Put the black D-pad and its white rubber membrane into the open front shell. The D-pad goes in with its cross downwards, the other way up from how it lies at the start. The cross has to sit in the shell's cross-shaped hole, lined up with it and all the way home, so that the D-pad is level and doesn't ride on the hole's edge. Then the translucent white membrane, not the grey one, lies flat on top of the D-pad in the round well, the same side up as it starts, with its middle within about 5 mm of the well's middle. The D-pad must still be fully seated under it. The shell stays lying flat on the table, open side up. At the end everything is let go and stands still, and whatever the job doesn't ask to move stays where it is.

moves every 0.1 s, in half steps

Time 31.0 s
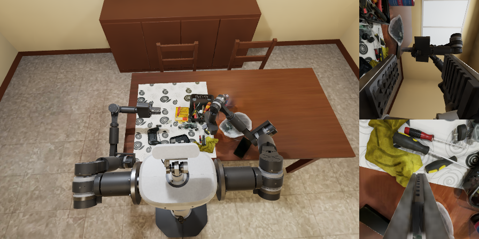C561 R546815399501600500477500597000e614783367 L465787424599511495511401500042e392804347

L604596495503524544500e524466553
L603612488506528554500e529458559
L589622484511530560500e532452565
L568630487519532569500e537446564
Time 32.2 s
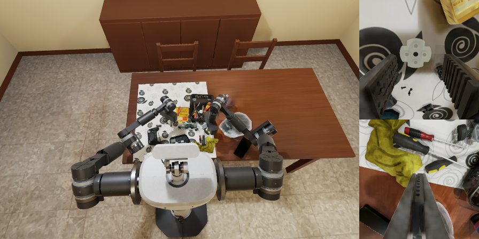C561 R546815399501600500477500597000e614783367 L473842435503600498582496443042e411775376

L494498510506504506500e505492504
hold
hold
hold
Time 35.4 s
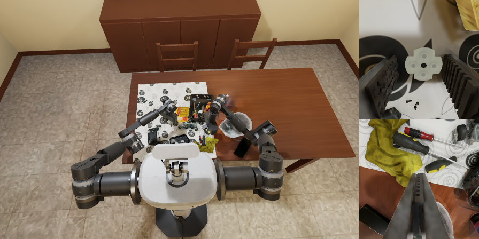C561 R546815399501600500477500597000e614783367 L473847437502600500581498441042e412775376

L501502497
L500504500
hold
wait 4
L500500500500500500482
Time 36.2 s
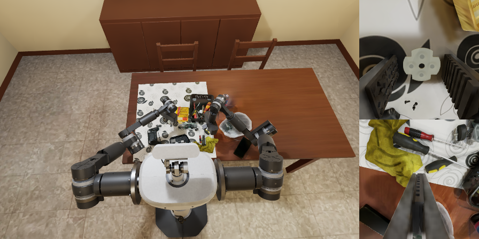C561 R546815399501600500477500597000e614783367 L473847437502600500581498441037e412775375

L499500498500500500482
L500500500500500500493
L500502500500500500494
L500500500500500500494
L500500500500500500494
L500500500500500500504
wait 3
L500488500
L500476500
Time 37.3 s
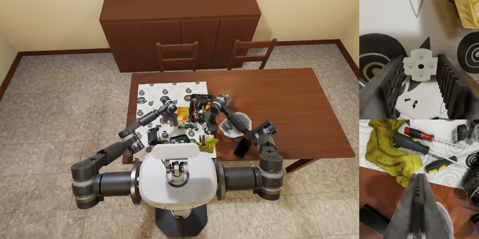C561 R546815399501600500477500597000e614783367 L473846436501600499581499441031e412775375

L500472500
L501470502
L499472503
L499472503
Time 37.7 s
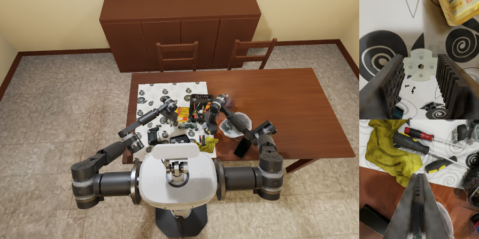C561 R546815399501600500477500597000e614783367 L473841435501600499580499441031e411774376

L501474502
L501486502
hold
hold
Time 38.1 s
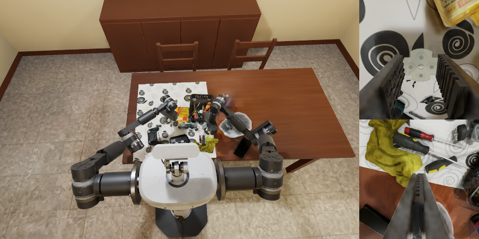C561 R546815399501600500477500597000e614783367 L474838436501600500580499441031e412774376

hold
L516502480500512500500e510508493
L563504426500542500500e529528473
L608502370500572500500e548546454
L630496336500586496500e561552440
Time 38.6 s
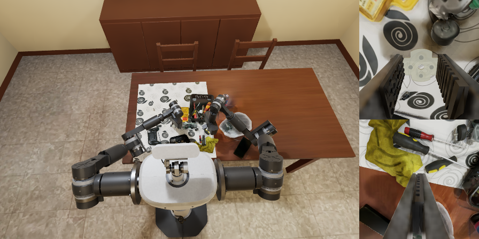C561 R546815399501600500477500597000e614783367 L488837418501600500553500415031e417779371

L618484342501580493500e556548439
L580484390501552493500e538530457
L534494453498518496500e516512480
L508500489
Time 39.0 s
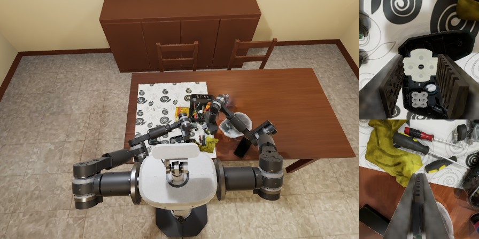C561 R546815399501600500477500597000e614783367 L502834399504600499523498403031e424785363

hold
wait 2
L500514500e496506497
L499542498e493512490
L499548498e493514490
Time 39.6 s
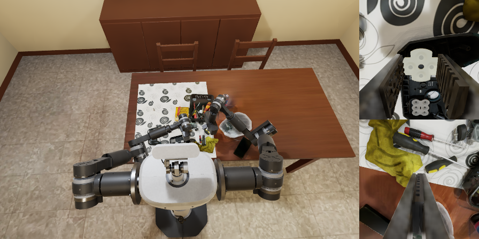C561 R546815399501600500477500597000e614783367 L503839400505600499524498403031e424786363

L496526497e494510494
L497506499
hold
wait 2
L499502498500498500500
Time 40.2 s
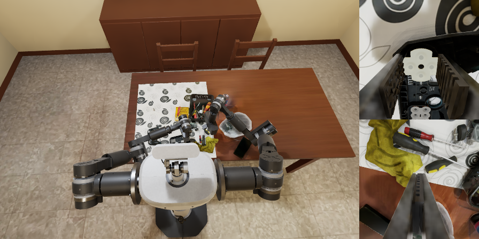C561 R546815399501600500477500597000e614783367 L502841400504600499524498403031e424787362

L498502496500494500500
L498504496500492500500
Le509516479
L499502498e511516478
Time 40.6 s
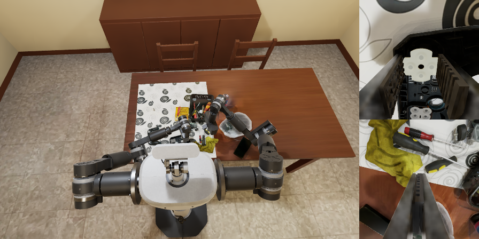C561 R546815399501600500477500597000e614783367 L501842400503600500527499404031e424789360

L503504494
L501506497
L500506500
L500504500
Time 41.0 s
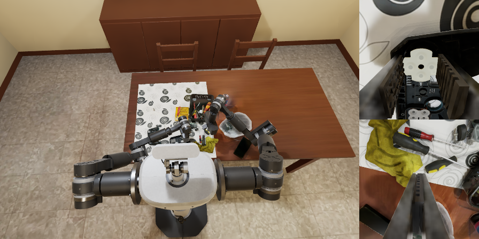C561 R546815399501600500477500597000e614783367 L501843400504600500527499404031e425790358

L502504499
L500504500e507508487
L500504500e507508487
L503504496
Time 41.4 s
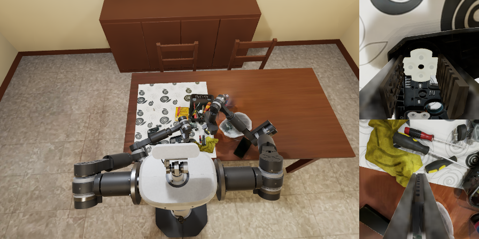C561 R546815399501600500477500597000e614783367 L501844399504600500527499404031e426790357

hold
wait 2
L503500501
L504500500
L504498500
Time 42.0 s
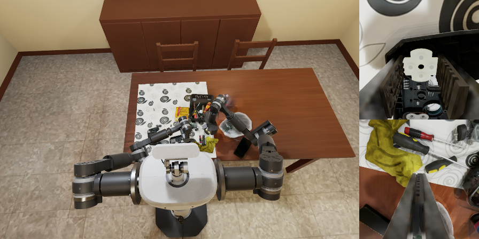C561 R546815399501600500477500597000e614783367 L502844399504600500527499404031e426790357

hold
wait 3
L501500502
L500500504
hold
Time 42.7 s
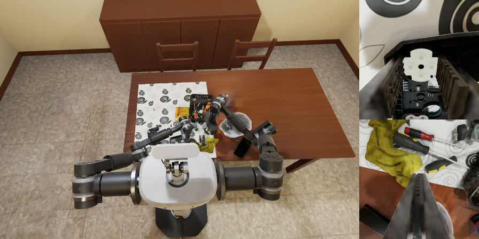C561 R546815399501600500477500597000e614783367 L502844399504600499528498404031e426790357

hold
hold
hold
L501498502
L499496503
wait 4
L501500502
L502500504
hold
hold
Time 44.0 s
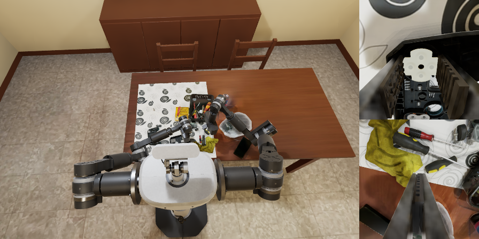C561 R546815399501600500477500597000e614783367 L502844400504600499528498404031e427790357

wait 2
L500490500
L500478500
L500484500
L501496502
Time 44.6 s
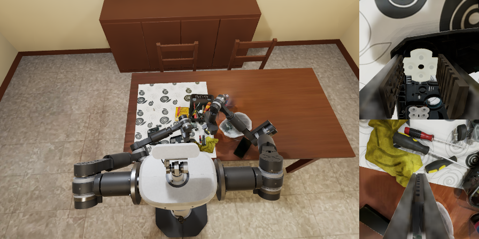C561 R546815399501600500477500597000e614783367 L502842400503600499527498404031e427789358

hold
hold
L502498499
L504498498
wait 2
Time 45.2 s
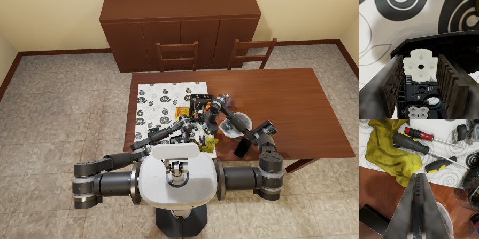C561 R546815399501600500477500597000e614783367 L502841400504600499527498404031e427789358

hold
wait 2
L500500500500500500514
hold
L500500500500500500495
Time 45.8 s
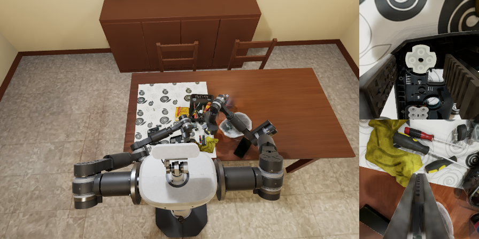C561 R546815399501600500477500597000e614783367 L502841400504600499527498404041e427789358

L500500500500500500490
hold
hold
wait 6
R500500500500500500530 L500488500
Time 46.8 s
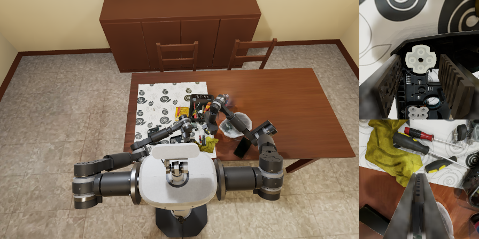C561 R546815399501600500477500597006e614783367 L502841400503600499527498404035e427789358

R500500500500500500530 L500476500
R500500500500500500518 L501472502
L501472502
Re510488506 L501470502
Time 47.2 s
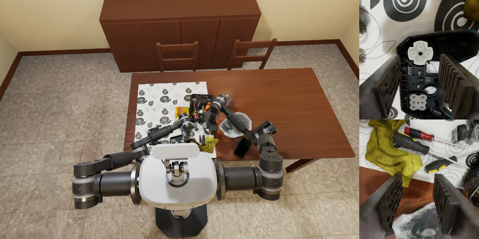C561 R546815399501600500477500597030e614783367 L502836400503600499528498404035e428787359

Re511486508 L501470502
R504500503 L501472502
L501478502
R499500498498500501530 L499480503500500500525
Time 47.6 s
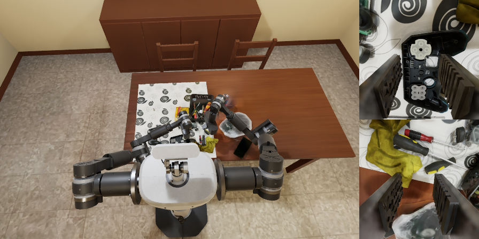C561 R545815399501600500476500597038e615781368 L502830400504600499528498404042e428785361

R500500500498500501530 L500480500500500500525
R500500500500500500514 L500480500502500499510
Re511484508 L501482502
Re512482510 L501484502
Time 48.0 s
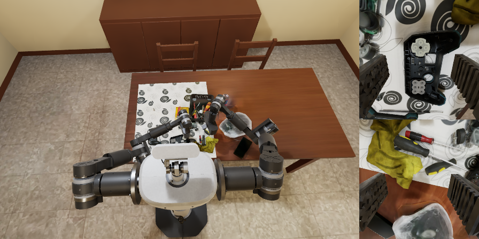C561 R545815399500600500476500597060e616780369 L502826400504600499528498404060e428784363

R504500503 L500486500
L500488500
L500490500
L500490500
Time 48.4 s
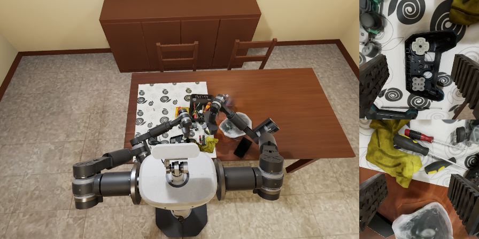C561 R545815399500600500476500597060e616779369 L502824400504600499528498404060e428783364

L501490502
Re511484508 L501492502
Re511482508 L498492501
R504498503 L500492500
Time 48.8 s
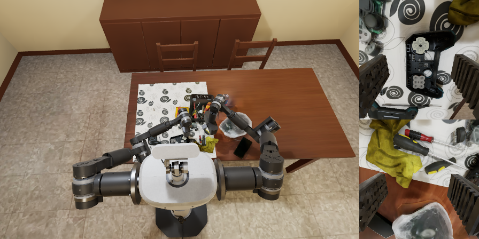C561 R545815399500600500476500597060e617778370 L502822400504600499528498404060e428782365

L500494500
L500494500
L500496500
L500496500
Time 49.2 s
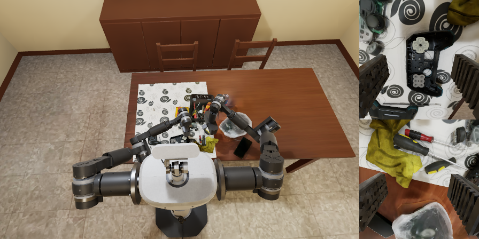C561 R546815399500600500476500597060e618777370 L502821400504600500528498404060e428781365

Re510484506 L500494500
Re511484508 L500494500
L500496500
L500496500
